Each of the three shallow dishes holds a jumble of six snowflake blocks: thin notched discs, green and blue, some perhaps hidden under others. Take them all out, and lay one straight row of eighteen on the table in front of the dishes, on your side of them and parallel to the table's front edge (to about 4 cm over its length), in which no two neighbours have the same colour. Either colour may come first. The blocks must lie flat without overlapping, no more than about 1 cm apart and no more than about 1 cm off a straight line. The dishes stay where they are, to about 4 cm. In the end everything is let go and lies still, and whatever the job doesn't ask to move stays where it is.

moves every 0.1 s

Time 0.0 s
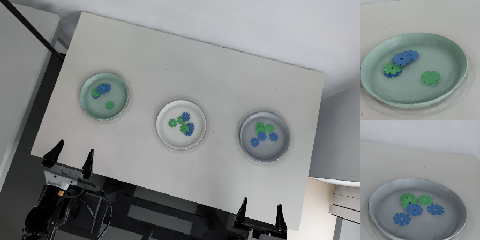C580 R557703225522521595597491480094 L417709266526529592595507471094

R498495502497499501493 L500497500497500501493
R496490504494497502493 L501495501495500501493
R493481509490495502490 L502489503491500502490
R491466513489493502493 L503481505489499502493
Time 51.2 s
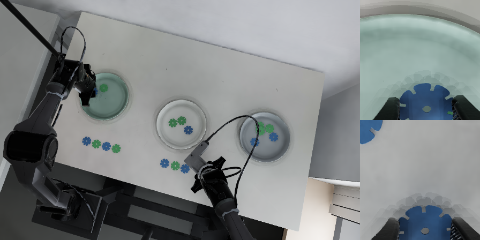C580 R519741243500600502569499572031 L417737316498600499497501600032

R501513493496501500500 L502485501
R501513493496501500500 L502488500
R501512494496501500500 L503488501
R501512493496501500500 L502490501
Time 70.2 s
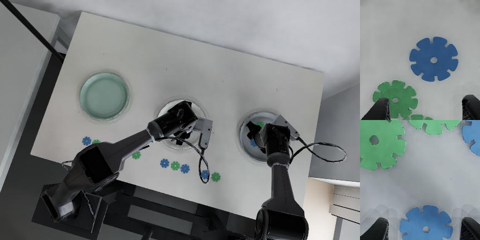C580 R564742272498600501568502427043 L500736285501600502474502403042

R498514497 L510479501502513496500
R498511498 L508479499501507495500
R499510498 L506479498501503495500
R499510498 L506478499501501495500
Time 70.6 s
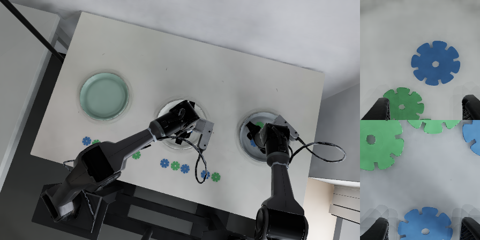C580 R564743272498600500568501427043 L501736286501600502467502406042

R498510498 L506478499501501495500
R498510498 L506479499501501495500
R499508498 L505480499501501495500
R499505499 L504485499501500496500
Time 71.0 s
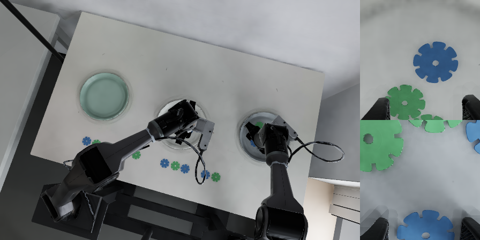C580 R564744272498600499568501427043 L502732285504600503466504406042

R499504499 L502491500
R499504499 L501497500
R500503499
R500503499
R500503499
R500503499
R500503499
R500503499
R500503499
R500503499
R500503499
R500502499
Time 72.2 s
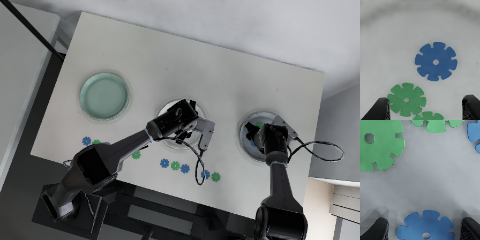C580 R564744272499600499569500427043 L502731285505600503466504406042

R500502499500501500482 L502505498500500501500
R500503499500501500482 L503510496499500502500
R499502499500501500492 L505520494498500503500
R499502499499501500494 L507529493497499505500
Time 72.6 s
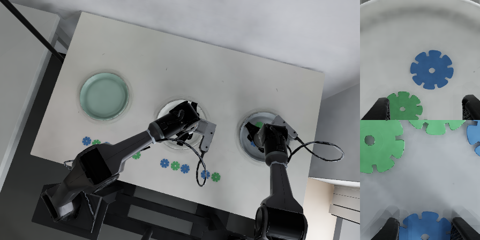C580 R564744272499600500569500427032 L503733284504600502466503406042

R499501499500501500494 L505530494497499505500
R499500499500501500494 L503527496498499504500
R499490500500500500504 L500520499
R499481499 L501515501
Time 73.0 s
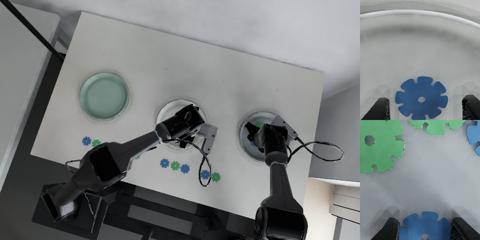C580 R564744272499600500569500427032 L504740282499600499466499406042

R499471499 L500513501
R500461501 L499515500
R500464503 L497515499499499502500
R500473504 L497515499499499503500
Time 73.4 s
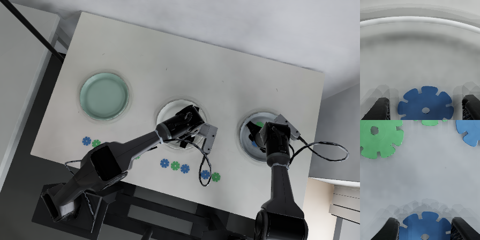C580 R564739271499600498569499427032 L504743282500600500466500406042

R500482503 L497512499
R500484503 L498508500
R500485503 L498508500
R500485503 L498508500
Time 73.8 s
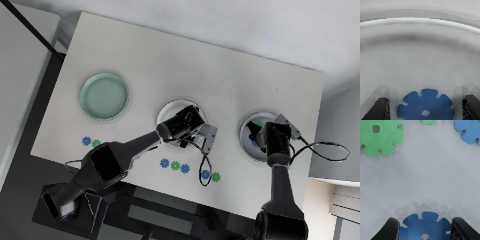C580 R564738271499600498569499427032 L504743282500600499466499406042

R500487503 L498509500
R500492502 L498508500
R500496501 L498508500499500502482
L498508500499500502482
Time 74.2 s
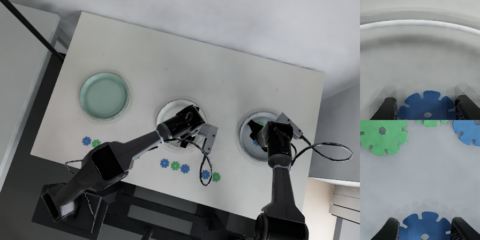C580 R564735272499600500569500427032 L505744282500600500467500406033

L497505499500500501491
L497504499500500501494
L498503499500500501494
L497501499500500501494
L497491499500500500504
L498482499
L498472499502500498500
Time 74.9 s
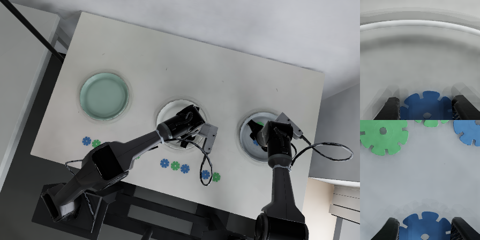C580 R564735272499600500569500427032 L505743282500600499467499406031

L498462500503500496500
L499467501503501496500
L498478500502501498500
L497488499
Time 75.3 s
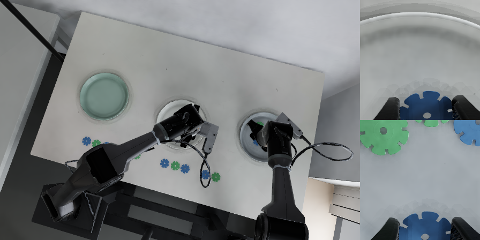C580 R564735272499600500569500427032 L505736283503600501467502406031

L497491499
L497491500
L497491500
L498492500
L499495500
